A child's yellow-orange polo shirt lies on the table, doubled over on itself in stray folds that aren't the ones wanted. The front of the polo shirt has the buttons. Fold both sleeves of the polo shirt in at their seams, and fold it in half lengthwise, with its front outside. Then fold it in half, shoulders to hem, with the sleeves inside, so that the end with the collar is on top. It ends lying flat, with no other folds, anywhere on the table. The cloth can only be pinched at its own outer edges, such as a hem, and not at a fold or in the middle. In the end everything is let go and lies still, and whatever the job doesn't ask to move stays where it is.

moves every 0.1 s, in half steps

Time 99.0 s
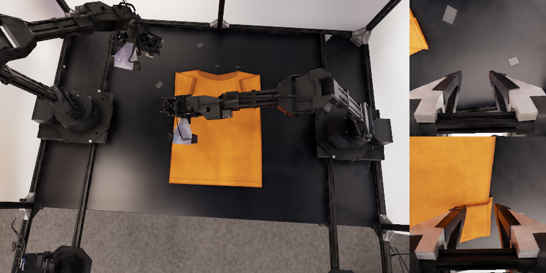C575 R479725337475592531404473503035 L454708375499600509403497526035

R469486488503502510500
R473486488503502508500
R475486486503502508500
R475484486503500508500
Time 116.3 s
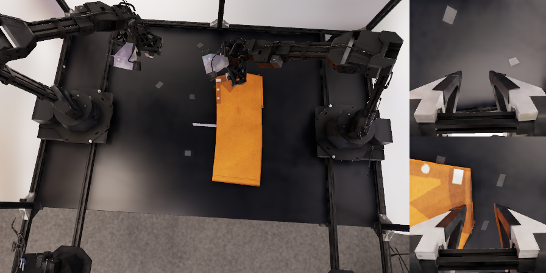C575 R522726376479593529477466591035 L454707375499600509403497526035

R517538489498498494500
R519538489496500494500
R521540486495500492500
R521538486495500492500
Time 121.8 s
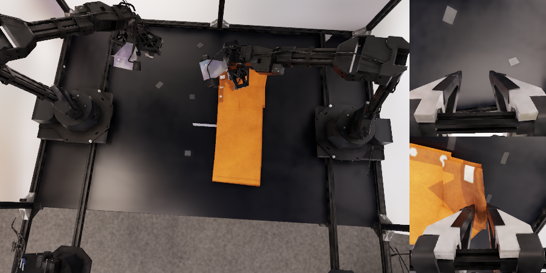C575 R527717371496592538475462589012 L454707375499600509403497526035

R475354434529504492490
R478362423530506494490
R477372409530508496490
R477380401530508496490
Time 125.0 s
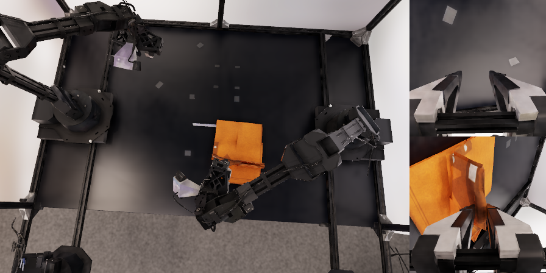C575 R518708286530556577506418557012 L454707375499600509403497526035

R495524460501502516490
R493526464501502518490
R493530466501502516490
R493522466501500516490
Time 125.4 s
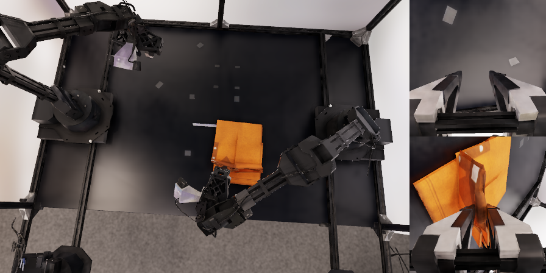C575 R517716282529556578512417555012 L454707375499600509403497526035

R496508472501500512490
R496506476499500512490
R495506480499500512490
R495506482499500512490
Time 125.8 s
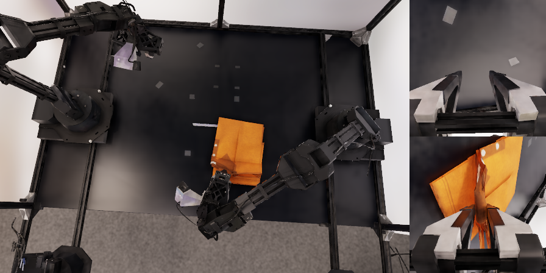C575 R517721280528557578515418555012 L454707375499600509403497526035

R495500484501500510490
R497498484501498508490
R497498484501498510490
R495496482501500510490
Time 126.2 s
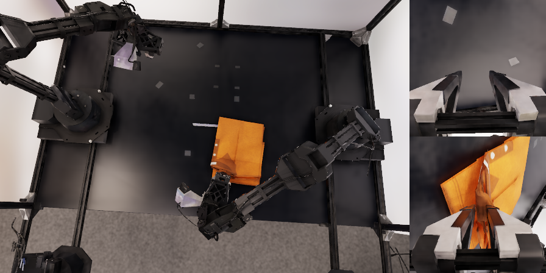C575 R517724279527557578517418554012 L454707375499600509403497526035

R497494484501500508490
R497486486501500508522
R495482488499500508522
R495480488499498508517
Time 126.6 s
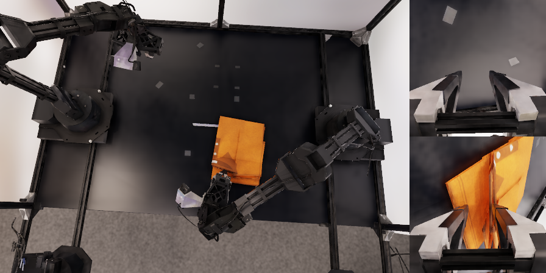C575 R517725279527557578517418554031 L454707375499600509403497526035

R495480488499498508500
R497478488501498508500
R497480490500498506500
R497480492
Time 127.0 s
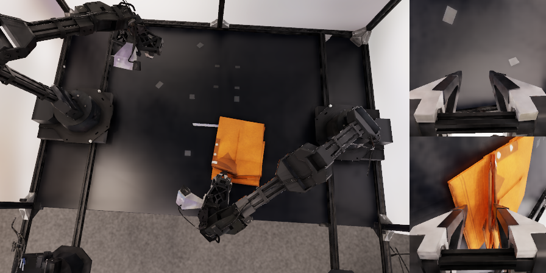C575 R517725278525557578518418554032 L454707375499600509403497526035

R496482494
R496486498
R498492498
R498494498
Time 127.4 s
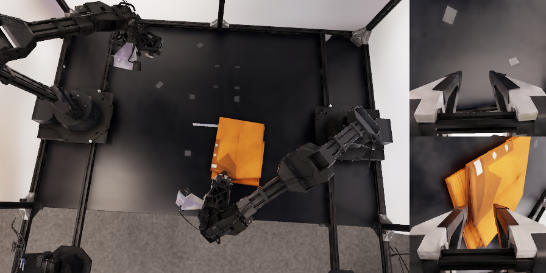C575 R517723277525557578519418554032 L454707375499600509403497526035

hold
hold
hold
hold
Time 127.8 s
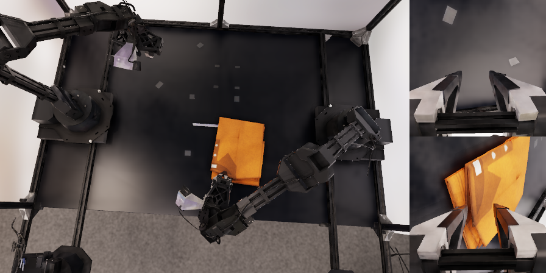C575 R517723277524557578519418554032 L454707375499600509403497526035

hold
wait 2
R506482496492500505500
R511464489486498507500
R531458492481496509500
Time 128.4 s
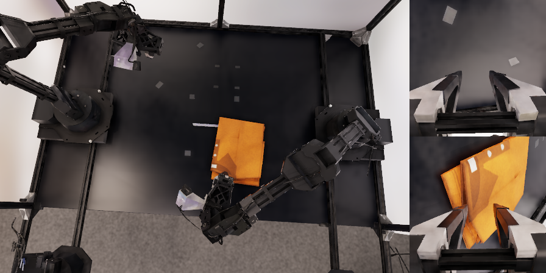C575 R517719276522562575522422559032 L454707375499600509403497526035

R548464496477494510500
R561476505475492512500
R569482511475492512500
R577490516475492510500
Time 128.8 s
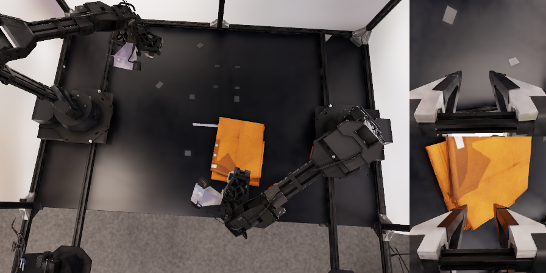C575 R527712276512575565526434571032 L454707375499600509403497526035

R584494520473492510500
R559504516482496505500
R559506518482496505500
R570510523480494505500
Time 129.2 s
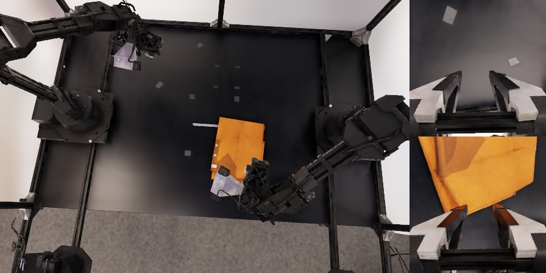C575 R537709279504584554528447580032 L454707375499600509403497526035

R563508517482494505500
R568510519482494505500
R576514522480494505500
R570514521482494505500
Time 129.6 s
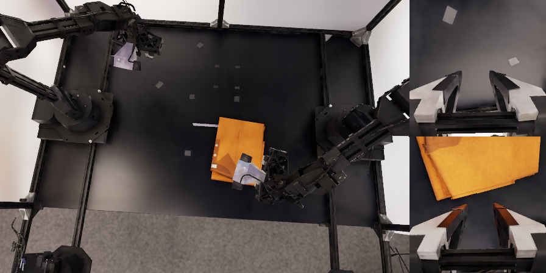C575 R547707282495590542528461587032 L454707375499600509403497526035

R574514523480494505500
R580516526478494506500
R570518521482494505500
R566518519484494503500
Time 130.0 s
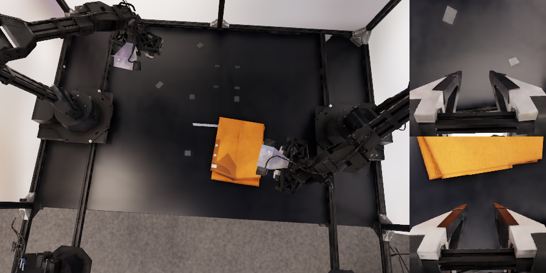C575 R558706285486595529529476593032 L454707375499600509403497526035

R562522519486492501500
R558520520486494501500
R547524517490494499500
R537522513492496499500
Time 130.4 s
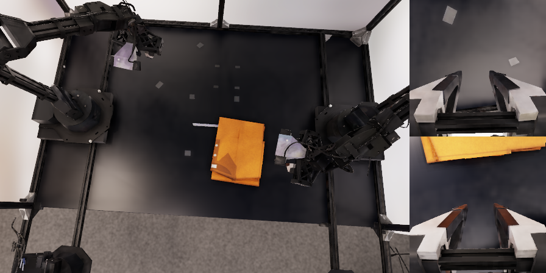C575 R566705287479596518527487596032 L454707375499600509403497526035

R533522514494496496500
R529522512496496494500
R525522510498498494500
R523522512500498494500
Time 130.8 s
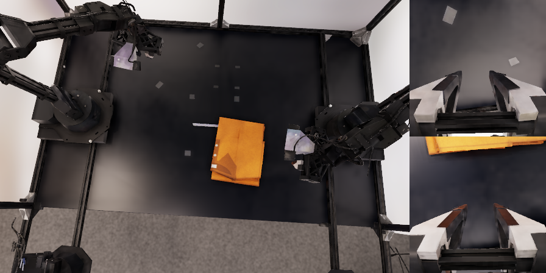C575 R570704288476596513525494597032 L454707375499600509403497526035

R523522512500498494500
R521522512500498494500
R519524511499498492500
R513526509501500492500
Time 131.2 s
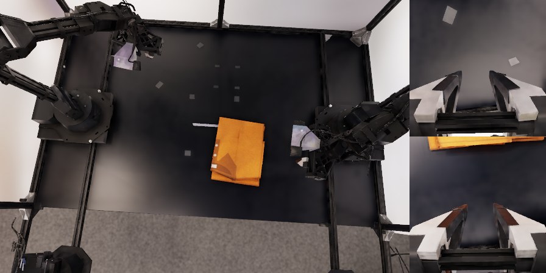C575 R572703288474596509524498597032 L454707375499600509403497526035

R509528507505500490500
R506528506505500490500
R506528506507500489500
R506528506507500489500
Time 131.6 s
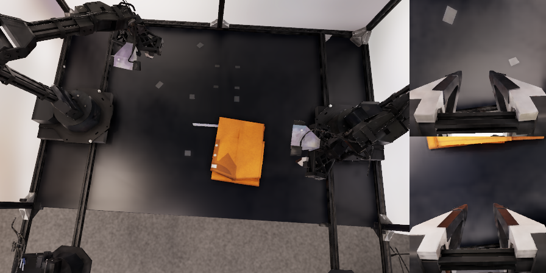C575 R573704289475596509524497597032 L454707375499600509403497526035

R504520506505500492500
R502514506
R502506502
hold
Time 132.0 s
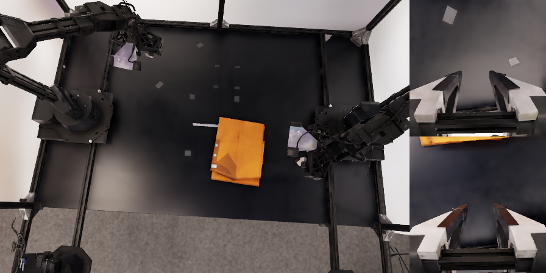C575 R573706289477597511524495597032 L454707375499600509403497526035

hold
hold
hold
hold
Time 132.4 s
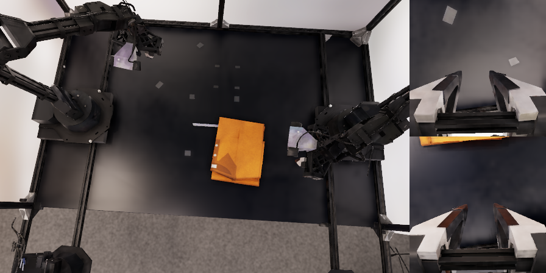C575 R573706289478597511524494597032 L454707375499600509403497526035

hold
hold
hold
hold
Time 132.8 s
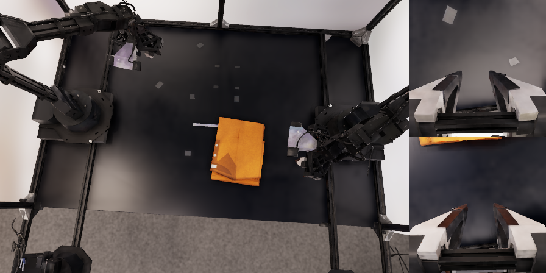C575 R573706289478597511524494597032 L454707375499600509403497526035

hold
hold
hold
hold
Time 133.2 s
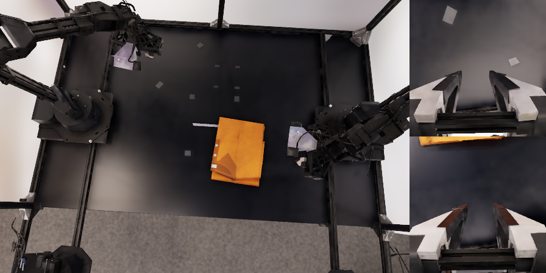C575 R573706289478597511524494597032 L454707375499600509403497526035

done
